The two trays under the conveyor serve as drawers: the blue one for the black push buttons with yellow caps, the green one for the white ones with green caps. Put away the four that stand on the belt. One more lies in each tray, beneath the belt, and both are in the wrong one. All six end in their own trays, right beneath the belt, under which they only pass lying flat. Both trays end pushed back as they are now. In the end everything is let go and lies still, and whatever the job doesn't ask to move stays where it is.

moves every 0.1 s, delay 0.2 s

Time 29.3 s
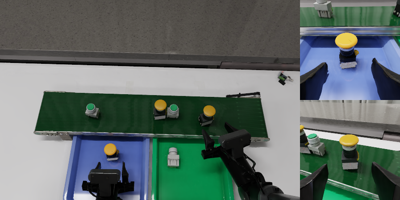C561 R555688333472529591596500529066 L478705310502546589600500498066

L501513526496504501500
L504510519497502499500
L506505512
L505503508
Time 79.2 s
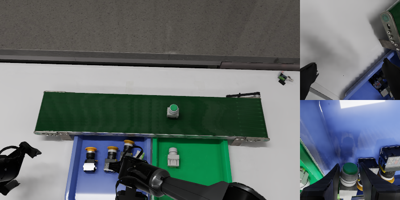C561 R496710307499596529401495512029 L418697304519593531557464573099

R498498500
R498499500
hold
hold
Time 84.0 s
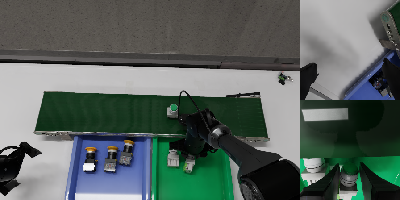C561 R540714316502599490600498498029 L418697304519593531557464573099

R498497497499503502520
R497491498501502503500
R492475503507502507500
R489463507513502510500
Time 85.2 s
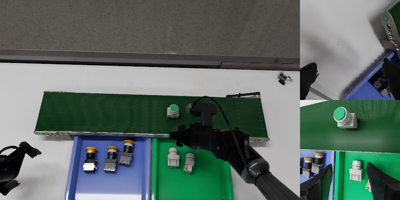C561 R529686325466583545593536504051 L418697304519593531557464573099

R489498530536517498508
R497502527535520489500
R508504522532523481500
R513504517531523476500
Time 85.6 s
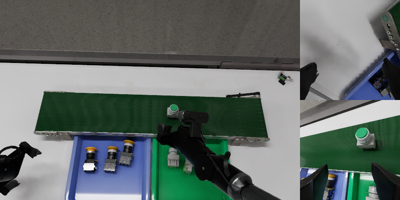C561 R520686332466559574591539510066 L418697304519593531557464573099

R516501512527521475500
R516497510524519476500
R513491509519515481500
R512489508516513486500
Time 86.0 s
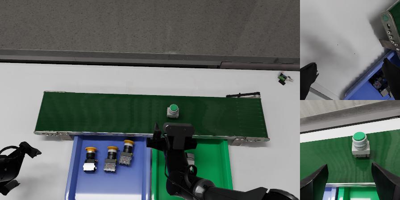C561 R521691335493543590599515501066 L418697304519593531557464573099

R511488507512509491500
R510487506510506494500
R509487506509505496500
R509487505509504496500
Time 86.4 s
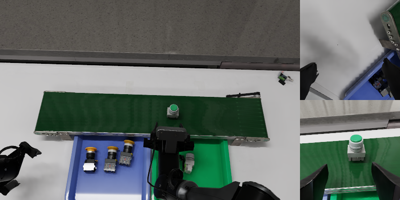C561 R522691336505535593600503493066 L418697304519593531557464573099

R509488505509504496500
R509488505508504496500
R507489504507503497500
R505490503506503498500
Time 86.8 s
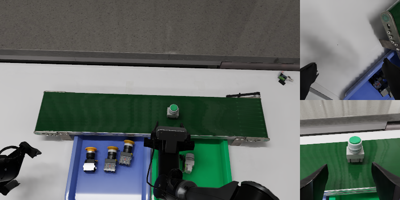C561 R522691337507533594600501492066 L418697304519593531557464573099

R504493502504502499500
R502495502
R501498501
hold
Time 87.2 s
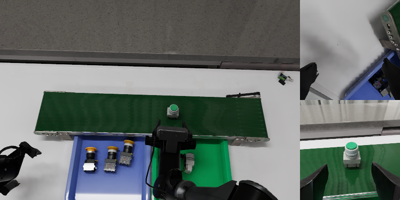C561 R524689338510529595599499490066 L418697304519593531557464573099

hold
R501501504
R501503507
R502508517
R504513526500501500500
R505515533
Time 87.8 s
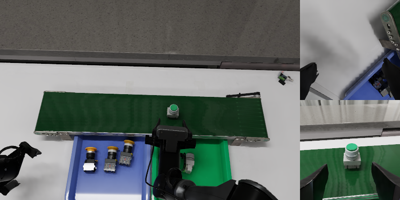C561 R524689339510528596599499490066 L418697304519593531557464573099

R504515534
R502511527
R501507519
R500504510
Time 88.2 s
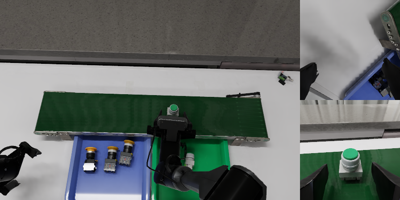C561 R526693349512527596599497489066 L418697304519593531557464573099

R500502506
R500499503500499503460
R501497502500499503460
R501491502501500504460
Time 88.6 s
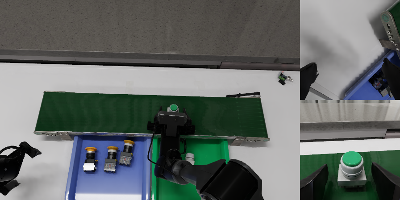C561 R526695352511527596599497489059 L418697304519593531557464573099

R502485501501500504465
R502479500503500505465
R502474500504501506465
R503481500503501505490
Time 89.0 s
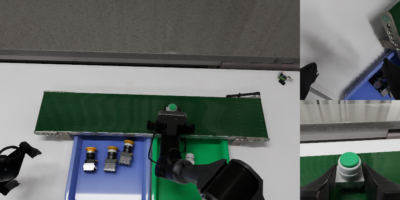C561 R525694353510527596600499490036 L418697304519593531557464573099

R503487500501501504490
R503492500501501503490
R503493500
R503493500
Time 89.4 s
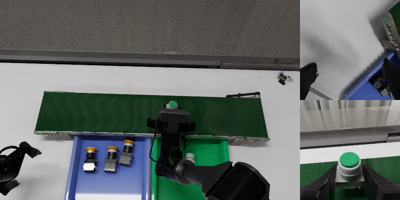C561 R525690353509524597600502490036 L418697304519593531557464573099

R503494500
R503495500
R503498500
R503500500
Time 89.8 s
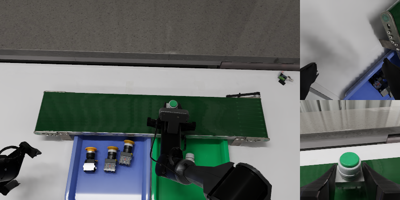C561 R525688353509524597599503490036 L418697304519593531557464573099

R502501499
R501502499
hold
hold
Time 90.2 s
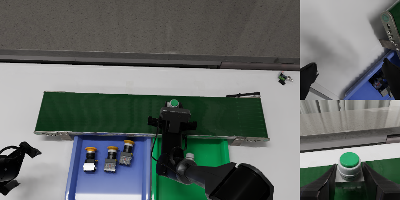C561 R526687353509523597599504490036 L418697304519593531557464573099

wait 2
R499500500498498501490 L505500500499502500500
R499500500496497503490 L510500500497503500500
R500500496492493507490 L524502499494507502500
R500499492488489509490 L535502498492510504500
R502500483483485512490 L547503491491514507500
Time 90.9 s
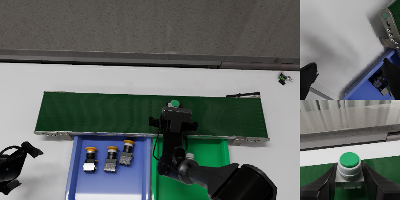C561 R526688352507527596599506491036 L420697304520594529559465573099

R504500476478483514490 L553502484491516509500
R508502465473482513490 L555503474493520512500
R511503457469481512490 L555506465494522513500
R515504451467483507490 L555507460497527514500
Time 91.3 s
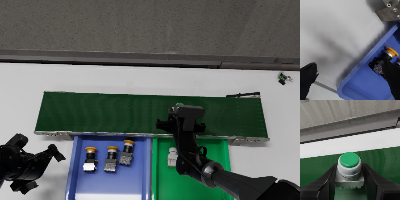C561 R528687347489544589598522502036 L436698301517597516574477564099

R519506447465485503490 L554507460499529515500
R523509444464487495490 L553506461503531515500
R525510444461489490490 L553505462506531514500
R528515448459492484490 L548505465508528512500
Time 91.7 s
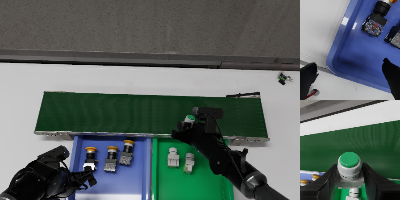C561 R534685331469568566594534509036 L456700288507599509592490537099

R529521450457493481490 L545502470510525509500
R529534455454496479490 L534500479509518505500
R528545459452499478490 L523499487508512503500
R526556467453502480490 L512498496506506502500
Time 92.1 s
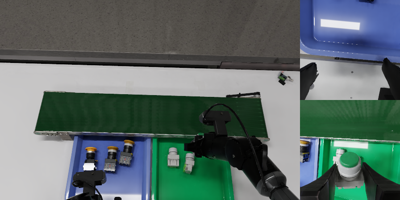C561 R543688316477592532597522507036 L472703274500599514600500506099

R524560472455504483490 L505498502505503502500
R519554477463505489490 L502497505504502501500
R516546479469505493490 L501497506504502501500
R511531480476505496490 L500497506503502501500
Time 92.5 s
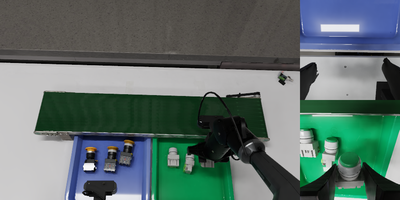C561 R551704310496600493600504500036 L476703271499598517600501500099

R508521480479504497490 L500497506503502501500
R504512479483502498490 L500498505503502501500
R502508479484501499490 L499498503
R501502478486501499516 L499499502
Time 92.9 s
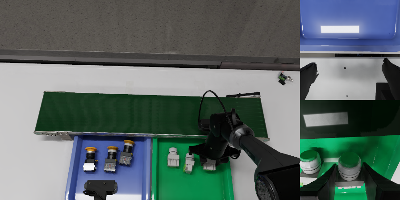C561 R554714310499598479600500495036 L476703272500598519600501499099

R500499478488500499516
R500492471490501499514
R500487465491502498500
R495475448500505495500
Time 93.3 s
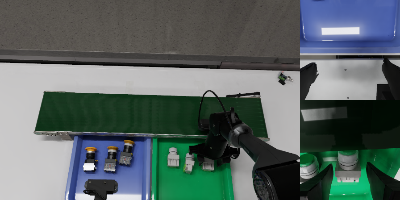C561 R555714311499598479600500494050 L476702272499598521600501498099

R490466434508508492500
R480466422517507494540
R475472420523504498540
R473487423520499504535
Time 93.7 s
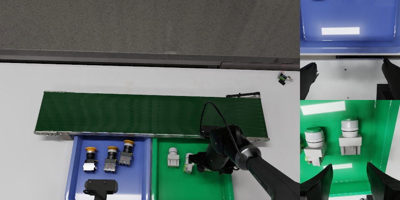C561 R552704300502600494599497490058 L476702272499598521600501498099

R474499430516495508516
R483507447508495506506
R491510463503496502500
R501510480500498497500
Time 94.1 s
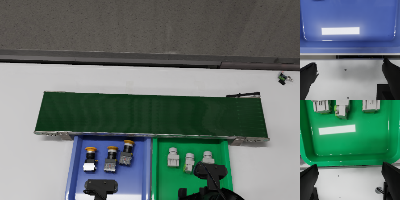C561 R539696278491597523599511494099 L476702272499598521600501498099

R506511489498500493500
R510511494497500491500
R511511496497500490500
R512512496497500489500
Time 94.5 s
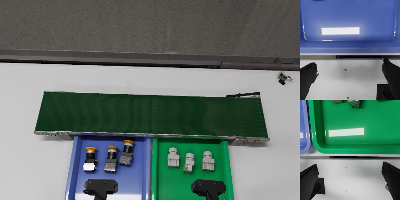C561 R535696272483595527598519496099 L476702272499598521600501498099

R512512496497500489500
R511510496497500490500
R509508497497500493500
R506505498498500495500
